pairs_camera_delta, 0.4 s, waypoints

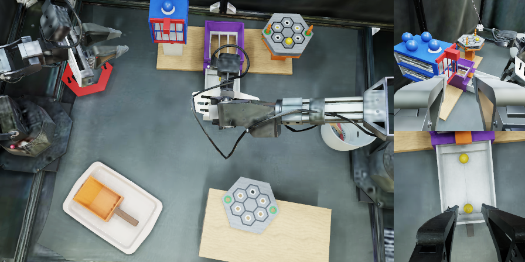R 67 -73 898, 3 -21 98, 100 10 -1, 28. L -160 -186 731, 87 -30 39, 42 87 -26, 29. Camera 916, 1 -30 -96

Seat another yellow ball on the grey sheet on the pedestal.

R: position x=+0 y=+11 z=+30 rotation rx=+0.5 ry=+0.2 rz=-0.8 grip=-1 | L: position x=+0 y=+0 z=+0 grip=+1
